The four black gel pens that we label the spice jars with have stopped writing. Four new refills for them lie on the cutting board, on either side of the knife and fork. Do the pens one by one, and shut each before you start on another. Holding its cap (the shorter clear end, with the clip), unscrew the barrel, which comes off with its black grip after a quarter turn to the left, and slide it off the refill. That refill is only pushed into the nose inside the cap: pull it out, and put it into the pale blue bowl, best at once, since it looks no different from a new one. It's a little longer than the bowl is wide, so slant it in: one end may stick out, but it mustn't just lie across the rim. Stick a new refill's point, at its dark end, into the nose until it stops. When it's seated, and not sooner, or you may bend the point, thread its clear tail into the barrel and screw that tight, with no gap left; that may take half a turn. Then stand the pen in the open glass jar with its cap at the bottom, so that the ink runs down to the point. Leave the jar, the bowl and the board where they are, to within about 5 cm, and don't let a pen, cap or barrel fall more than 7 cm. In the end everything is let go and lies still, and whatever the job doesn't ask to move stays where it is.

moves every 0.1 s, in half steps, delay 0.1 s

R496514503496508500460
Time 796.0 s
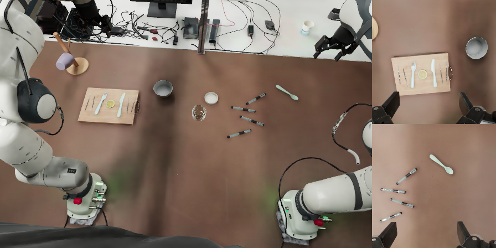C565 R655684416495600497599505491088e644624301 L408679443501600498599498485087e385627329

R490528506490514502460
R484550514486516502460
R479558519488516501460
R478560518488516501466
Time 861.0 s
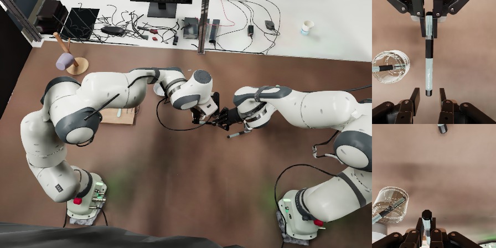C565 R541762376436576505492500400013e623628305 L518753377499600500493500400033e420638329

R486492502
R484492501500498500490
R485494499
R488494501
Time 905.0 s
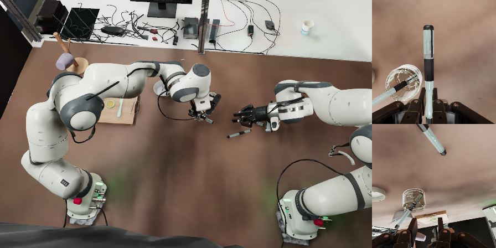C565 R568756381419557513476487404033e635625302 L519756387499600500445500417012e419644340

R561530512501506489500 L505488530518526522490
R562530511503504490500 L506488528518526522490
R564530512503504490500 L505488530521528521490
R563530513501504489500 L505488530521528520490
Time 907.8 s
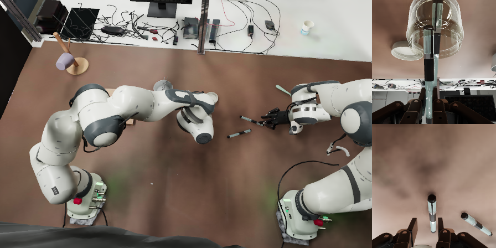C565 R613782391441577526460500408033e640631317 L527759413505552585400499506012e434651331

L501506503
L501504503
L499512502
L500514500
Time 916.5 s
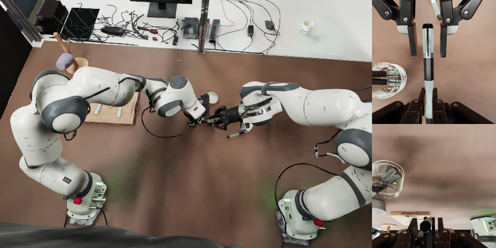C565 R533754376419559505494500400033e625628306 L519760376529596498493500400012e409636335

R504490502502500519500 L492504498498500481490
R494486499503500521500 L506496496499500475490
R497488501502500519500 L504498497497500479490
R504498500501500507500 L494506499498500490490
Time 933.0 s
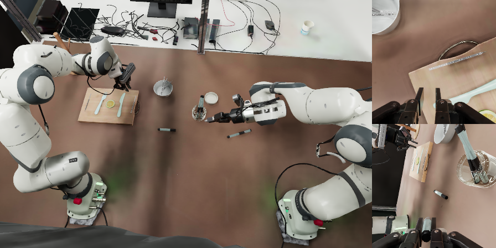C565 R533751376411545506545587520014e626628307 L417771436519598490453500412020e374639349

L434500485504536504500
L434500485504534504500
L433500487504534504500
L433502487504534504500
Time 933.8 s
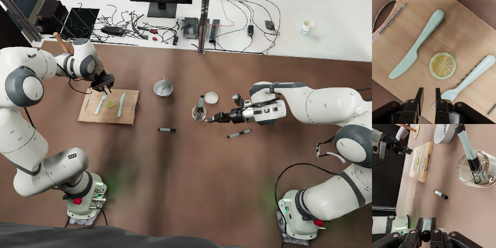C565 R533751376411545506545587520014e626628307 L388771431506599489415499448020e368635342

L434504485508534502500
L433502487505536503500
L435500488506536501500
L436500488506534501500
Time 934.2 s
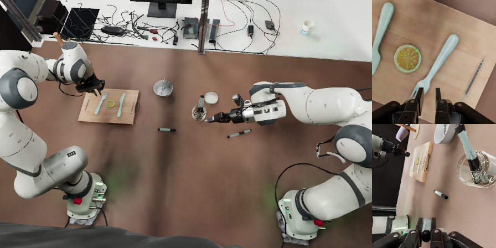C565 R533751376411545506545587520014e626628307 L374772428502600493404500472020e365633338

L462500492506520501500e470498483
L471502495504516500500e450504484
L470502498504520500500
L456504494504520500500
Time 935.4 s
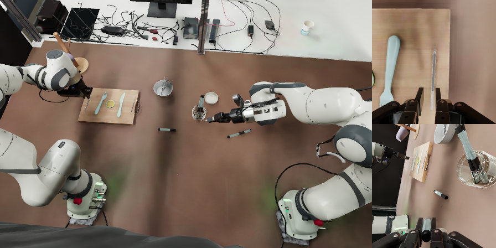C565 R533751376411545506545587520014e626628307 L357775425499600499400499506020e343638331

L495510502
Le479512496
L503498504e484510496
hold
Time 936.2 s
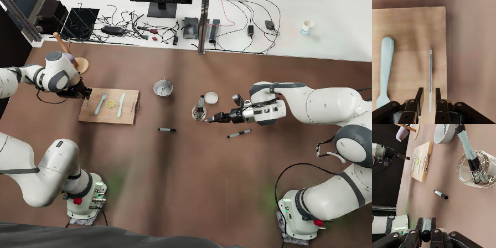C565 R533751376411545506545587520014e626628307 L356777425500600500400500510020e336642330

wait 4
L502512496500502500494
L503524495500504500494
L502534496501504498495e459536506
L500536500e450544506
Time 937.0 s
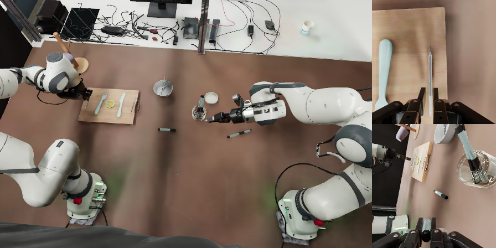C565 R533751376411545506545587520014e626628307 L356780424500600500401500511014e334643330

L496524503
L496512503
L502500505e482516500
L501504503e472524497
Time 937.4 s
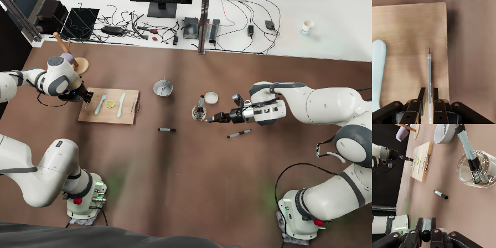C565 R533751376411545506545587520014e626628307 L356784424501600500401501512014e328648330

L499508502
L497508501
L499502502499502502486
L499504502499502502486e479522496
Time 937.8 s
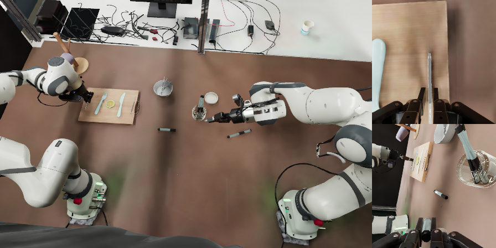C565 R533751376411545506545587520014e626628307 L356785424501600500401501511014e325651330

L497504501499500502488e478522496
hold
hold
hold
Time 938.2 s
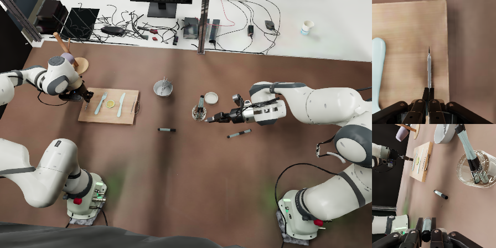C565 R533751376411545506545587520014e626628307 L356785424500600500401500511003e322654329

L512486495497494501498
L522466491496486500498
L546460485493482501498
L556466481495482502498e517482497
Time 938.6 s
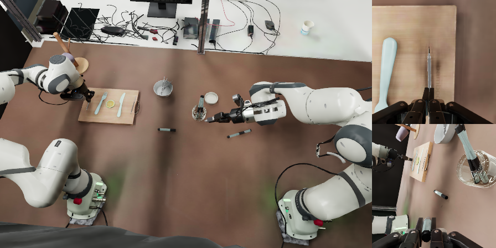C565 R533751376411545506545587520014e626628307 L359781423500600498400501505003e323652329

L565480477496482500498e512490504
L562482479495482497498
L559480480494482499498
L562480479493482501498
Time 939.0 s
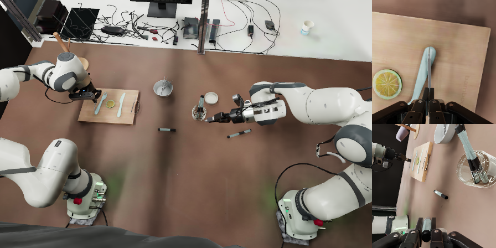C565 R533751376411545506545587520014e626628307 L371777419501600495400501493003e326649329

L566484479495482502498
L564486478496482500498
L563490478496482498498
L563492478495482497498
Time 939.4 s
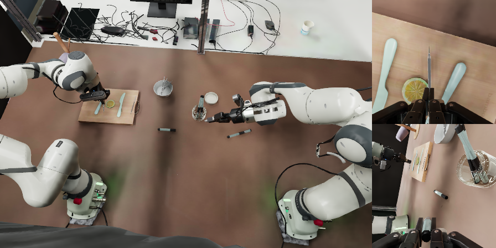C565 R533751376411545506545587520014e626628307 L385774415502600490403500478003e332646332

L563494480495482497498
L565494481495484497498
L566492479496482500498
L564492478496482500498
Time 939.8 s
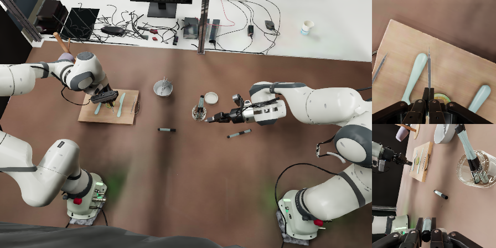C565 R533751376411545506545587520014e626628307 L399774410505599487406500465003e335645335

L563492480496482498498
L563494480496482496498
L564496478496482496498
L566494479495482497498
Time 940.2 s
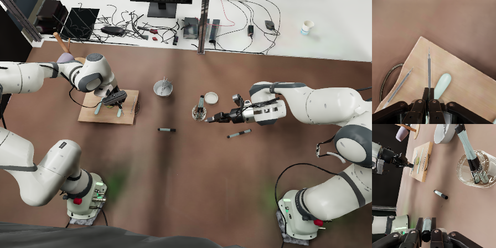C565 R533751376411545506545587520014e626628307 L412773406509598485412501453003e339644339

L568494480495482497498
L565494481496482498498
L563494482496482498498
L563496480496484498498
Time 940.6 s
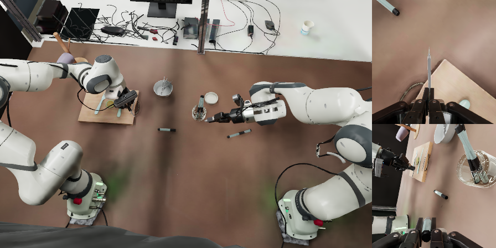C565 R533751376411545506545587520014e626628307 L424772402512598483418500442003e343644342

L566496479496484496498
L565496481496482496498
L563494480496482496498
L563494480497482496498
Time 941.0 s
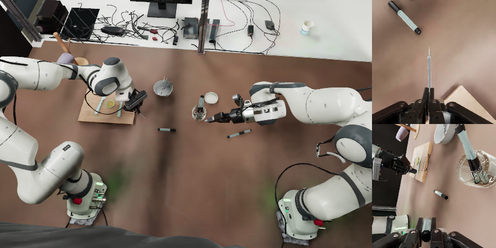C565 R533751376411545506545587520014e626628307 L439771397517597482427500431003e349644346

L566494479497482496498
L564496478497482496498
L565496481497482496498
L565496481497482496498
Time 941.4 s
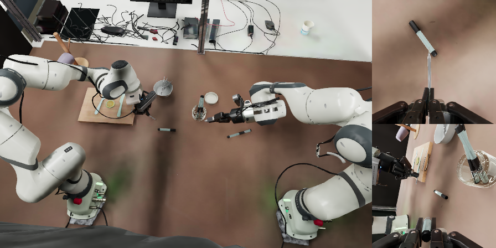C565 R533751376411545506545587520014e626628307 L451771393522596482436500423003e353644348

L565496481498482495498
L565494481498482495498
L563496482497482496498
L563496480497482496498
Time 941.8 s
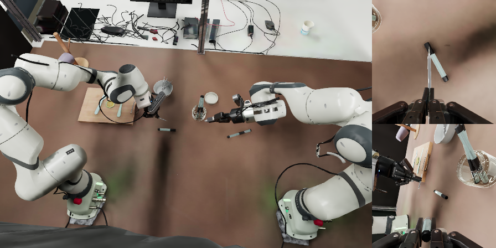C565 R533751376411545506545587520014e626628307 L465770389528595484447501415003e360644351

L567494482498482495498
L565494481498482495498
L563496482498482495498
L564494483498482495498
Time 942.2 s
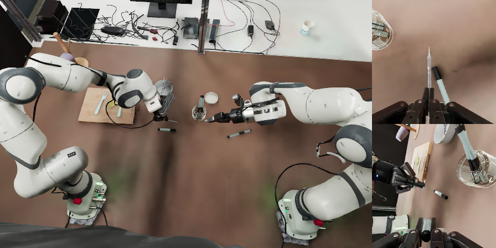C565 R533751376411545506545587520014e626628307 L480769384534593486461500408003e369643353

L567494482498482495498
L565492481499482497498
L565492481500482496498
L564492483500482496498
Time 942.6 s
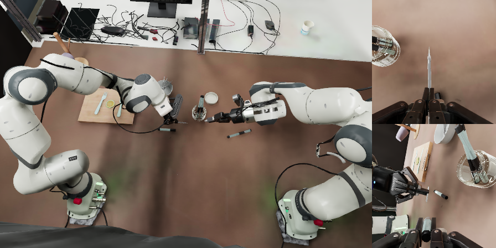C565 R533751376411545506545587520014e626628307 L492768381538592489472500404003e377643354

L538498492499490497498
L531494495499492497498
L530488497499490497498
L538488490499490497498
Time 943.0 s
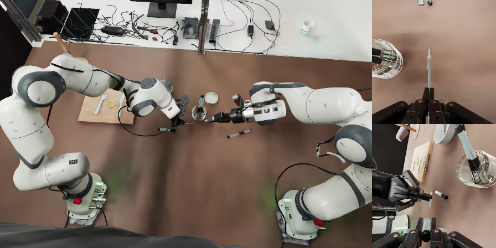C565 R533751376411545506545587520014e626628307 L502767378542591493482500402003e385642353

L530492490501492498498
L532484498502488496498
L538476499500484496498
L530480495499490497498
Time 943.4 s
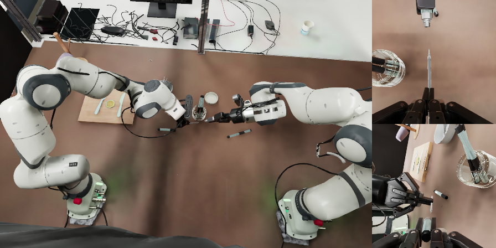C565 R533751376411545506545587520014e626628307 L509764377544590496490501400003e390641351

L511492496
L494502504
hold
L504498496
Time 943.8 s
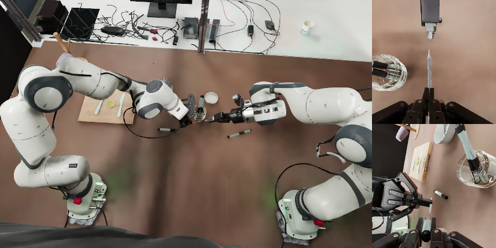C565 R533751376411545506545587520014e626628307 L511763377545589498493501400003e392640349

L504498496
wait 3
L503496499
L503494499
L507492499
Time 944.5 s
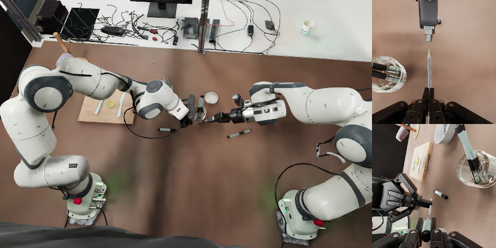C565 R533751376411545506545587520014e626628307 L512762377545589497493501400003e392640349

L512492499
L514492498
L517494497
L518492500
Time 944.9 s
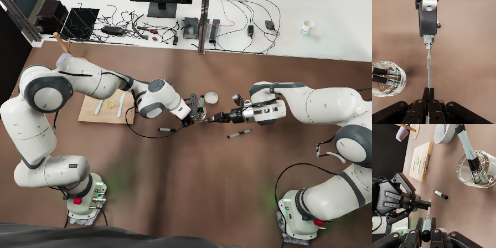C565 R533751376411545506545587520014e626628307 L514760376545589497493501400003e393640349

L521492499
L525490499
L526488497
L516492499
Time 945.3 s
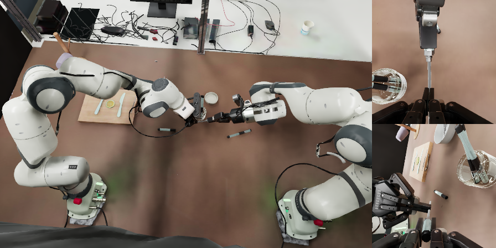C565 R533751376411545506545587520014e626628307 L519758376545589497493501400003e395640349

L513494500
L515494501
L519492498
L512496499
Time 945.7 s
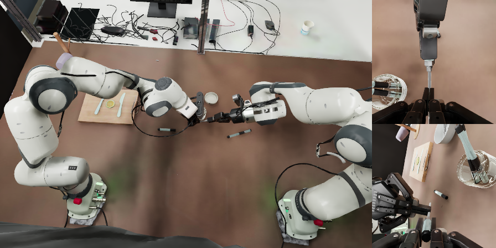C565 R533751376411545506545587520014e626628307 L521757376545589497493500400003e396641349

L509496500
L509496500
L513494500
L516494499
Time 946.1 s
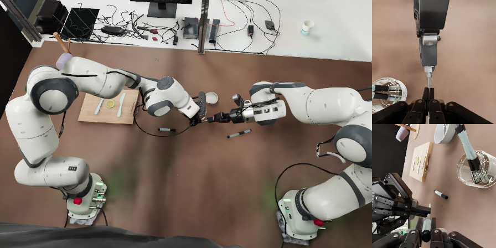C565 R533751376411545506545587520014e626628307 L523756376545589497493500400003e397641349

L511496501
L509496500
R496500498 L507494499
R496500498 L507494499
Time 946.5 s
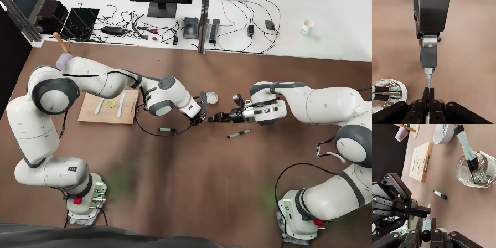C565 R534751376411545506546587520014e626628307 L524756376544590497493500400003e398641349

R496500498 L507494499
R496500498 L507494499
R496500498 L507494499
R496500498 L507494499
R496500498 L507494499
R496500498 L507494499
R496500498 L507494499
R496500498 L507494499
R496500498 L507494499
R496500498 L507496499501500498526
R496500498 L505496498501500498526
L503498499500500500524
R503502504 L487510500498500504513
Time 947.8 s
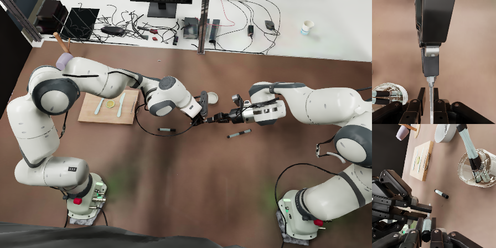C565 R533751375411545505545587520014e626628307 L526754376546589498493501400015e398641349

R504500504 L470514507501500507500
L453524504500500513500
L436532504503500517500
L432532506503500517500
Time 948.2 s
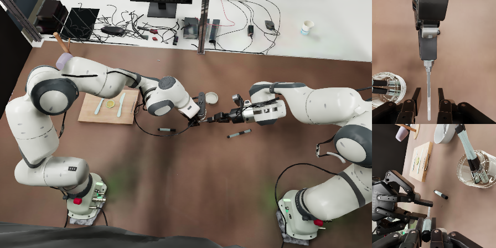C565 R533751376411545506545587520014e626628307 L520758376540592497493500400028e397640348

L428534505503500517500
L429534507503500517500
L428532509503500517500
L430534505503500517500
